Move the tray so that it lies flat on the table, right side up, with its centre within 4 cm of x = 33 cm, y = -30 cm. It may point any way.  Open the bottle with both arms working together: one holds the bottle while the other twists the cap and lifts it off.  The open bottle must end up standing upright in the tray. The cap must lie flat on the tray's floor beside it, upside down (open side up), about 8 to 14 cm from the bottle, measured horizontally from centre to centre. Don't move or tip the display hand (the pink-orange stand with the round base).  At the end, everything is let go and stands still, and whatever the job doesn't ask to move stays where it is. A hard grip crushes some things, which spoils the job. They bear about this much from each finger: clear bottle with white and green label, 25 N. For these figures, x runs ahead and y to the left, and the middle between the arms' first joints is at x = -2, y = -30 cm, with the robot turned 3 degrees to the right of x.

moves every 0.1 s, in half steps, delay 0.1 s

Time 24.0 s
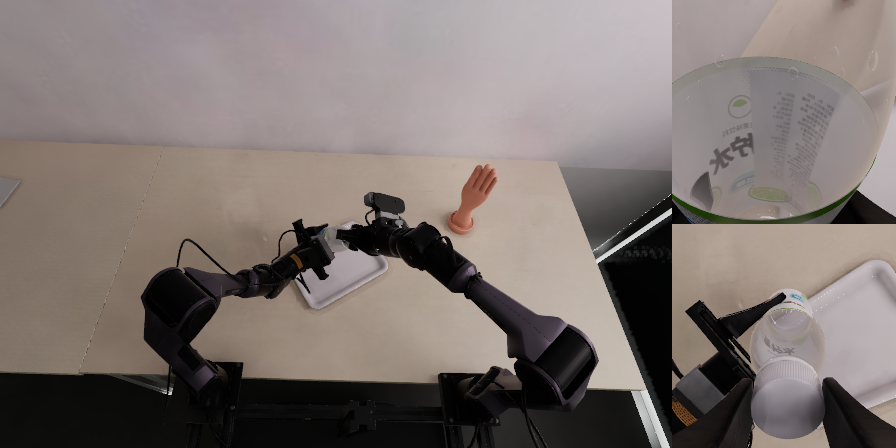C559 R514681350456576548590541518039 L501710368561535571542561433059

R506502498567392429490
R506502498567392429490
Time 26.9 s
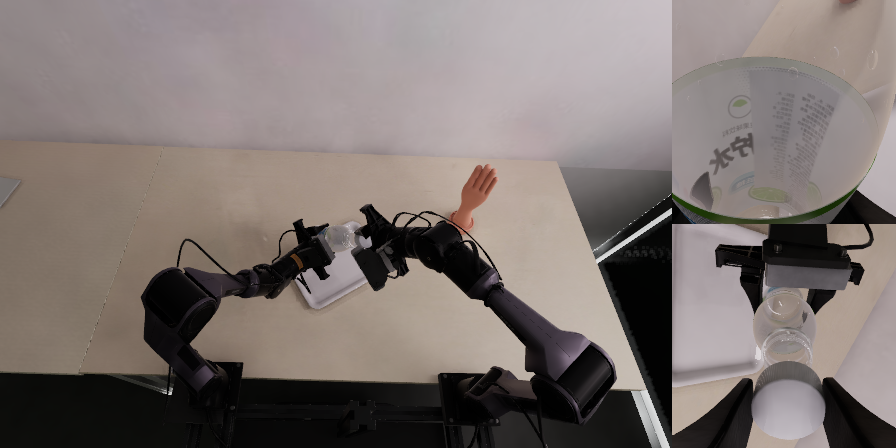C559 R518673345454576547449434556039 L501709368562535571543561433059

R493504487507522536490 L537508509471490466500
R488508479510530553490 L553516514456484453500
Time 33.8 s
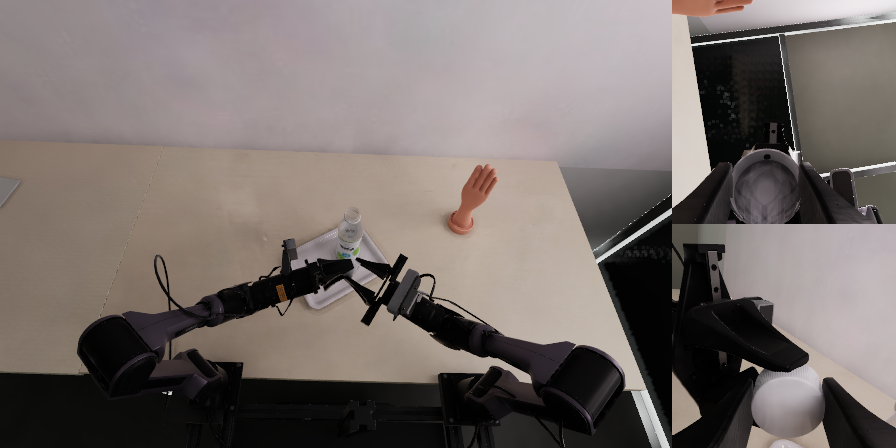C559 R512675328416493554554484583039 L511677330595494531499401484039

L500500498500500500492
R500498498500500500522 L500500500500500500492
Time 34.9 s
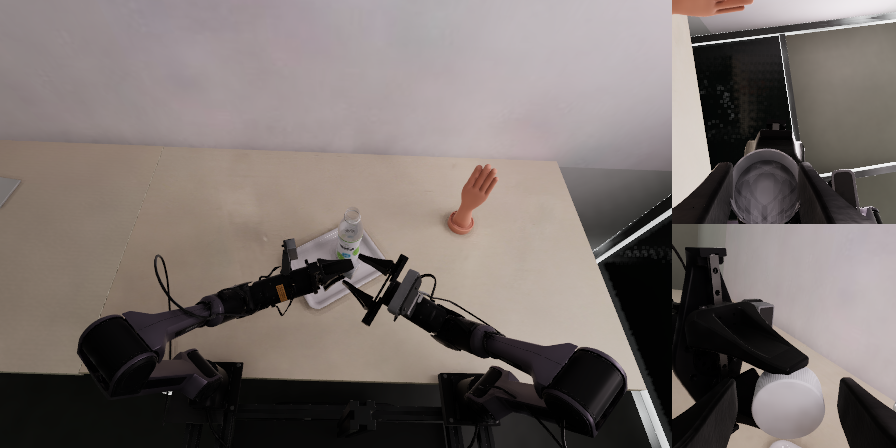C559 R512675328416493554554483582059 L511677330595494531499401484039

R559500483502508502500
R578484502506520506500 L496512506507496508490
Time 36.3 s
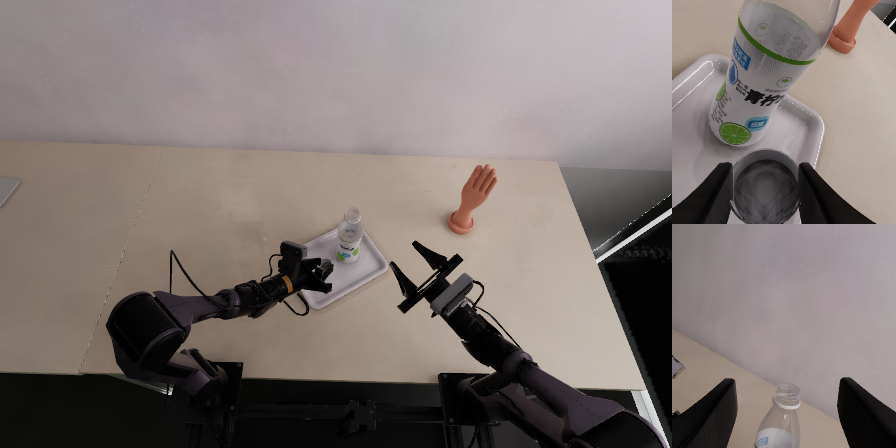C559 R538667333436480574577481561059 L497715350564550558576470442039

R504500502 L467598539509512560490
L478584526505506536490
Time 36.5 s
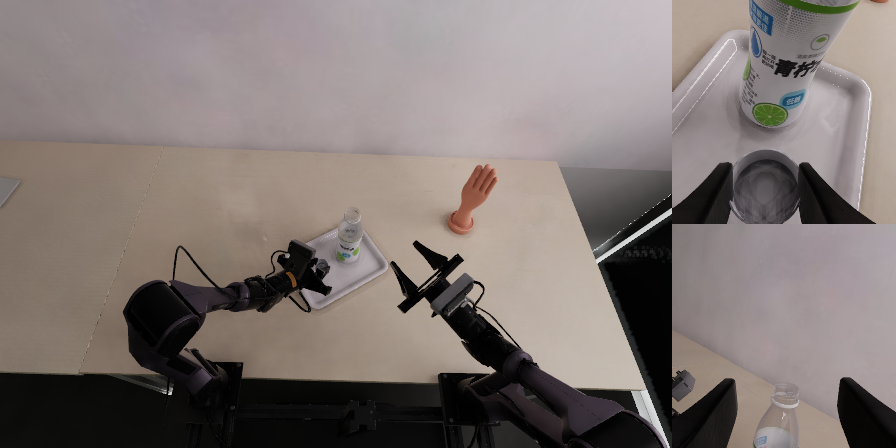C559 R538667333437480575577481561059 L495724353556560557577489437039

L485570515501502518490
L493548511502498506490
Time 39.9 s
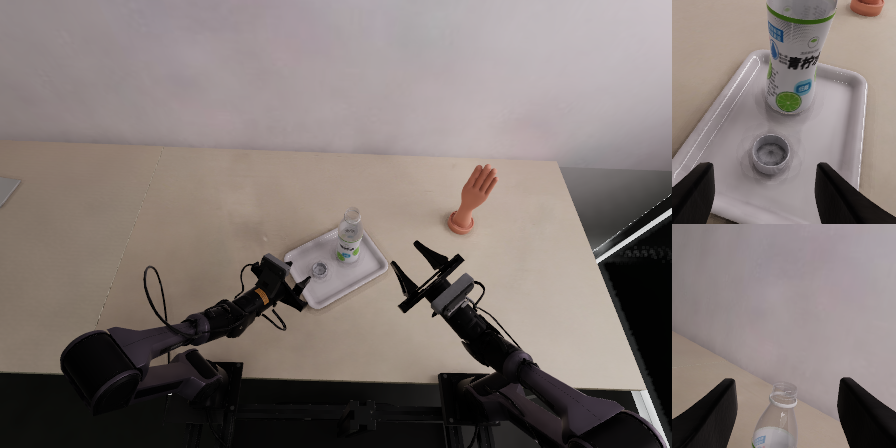C559 R539667333437480575578481560059 L481712343557549566577499436059

hold
hold
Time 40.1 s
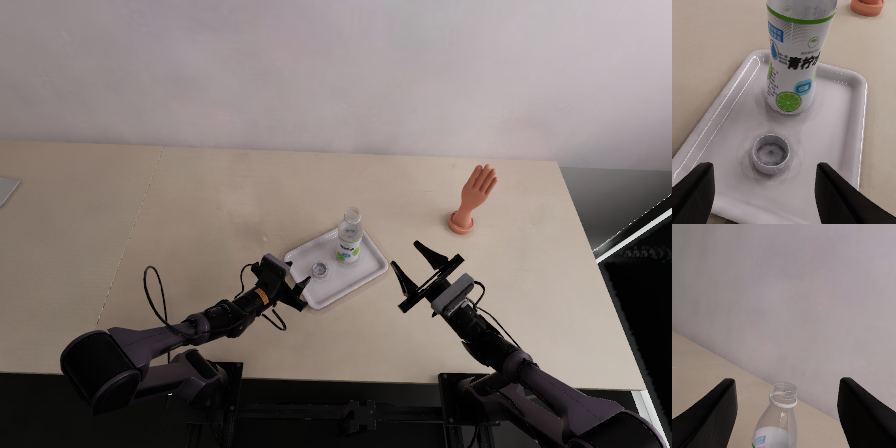C559 R539667333437480575578481560059 L481712343557549566577499436059

hold
hold
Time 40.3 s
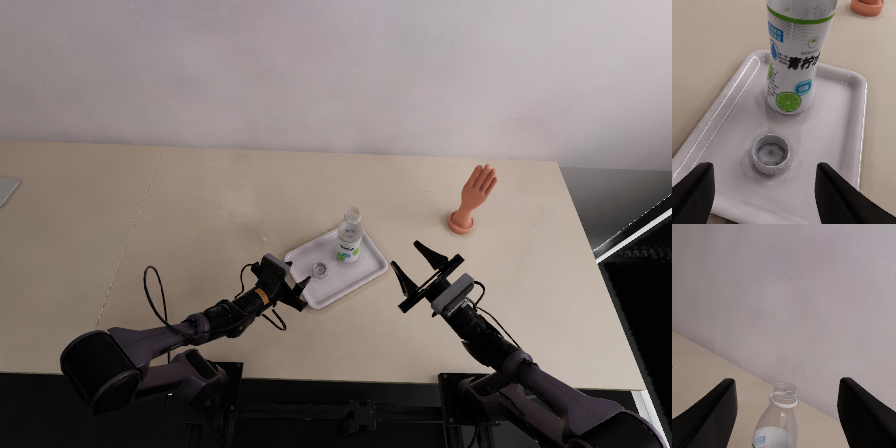C559 R539667333437480575578481560059 L481712343557549566577499436059

hold
hold
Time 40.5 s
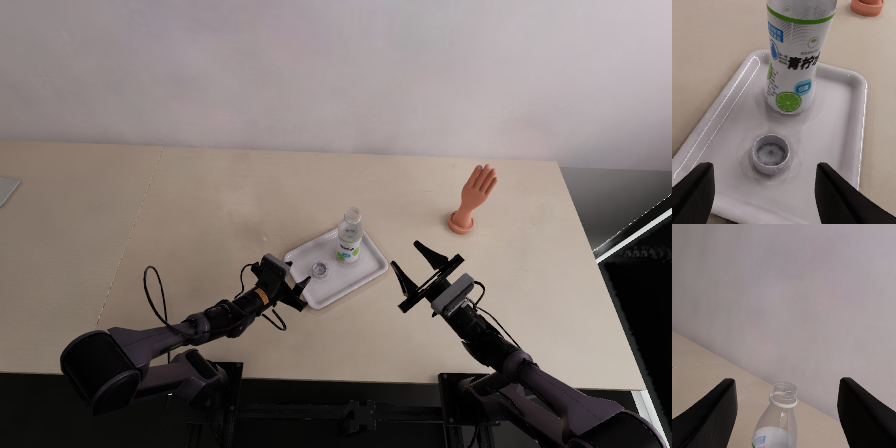C559 R539667333437480575578481560059 L481712343557549566577499436059

hold
hold
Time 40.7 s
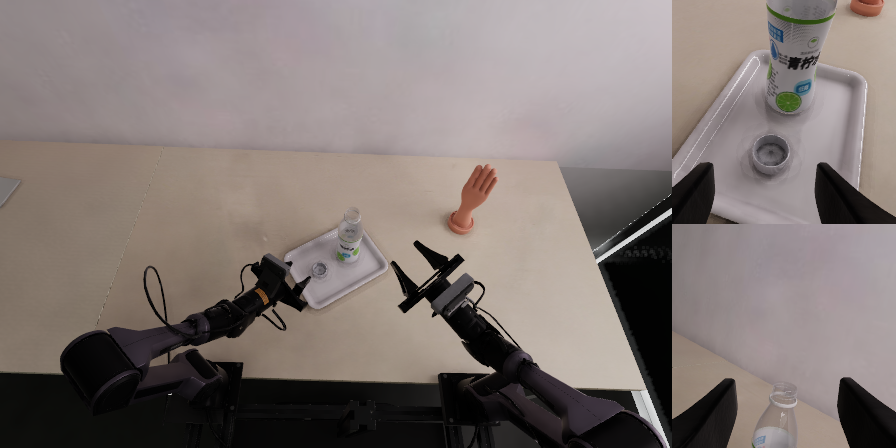C559 R539667333437480575578481560059 L481712343557549566577499436059

hold
hold
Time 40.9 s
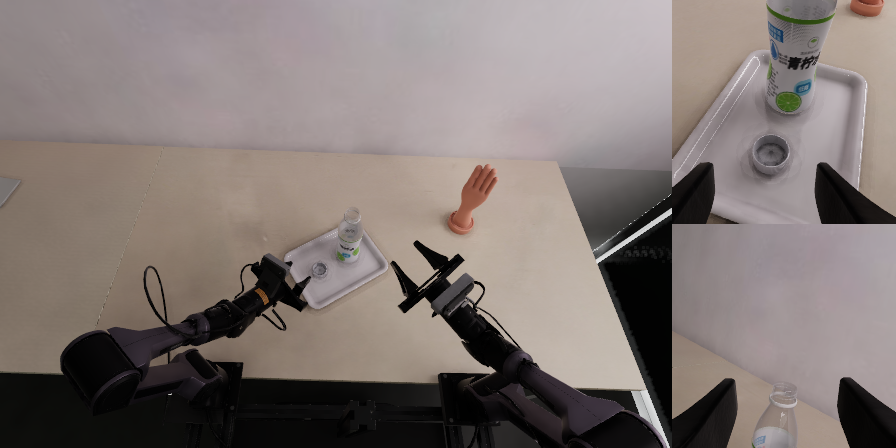C559 R539667333437480575578481560059 L481712343557549566577499436059

done
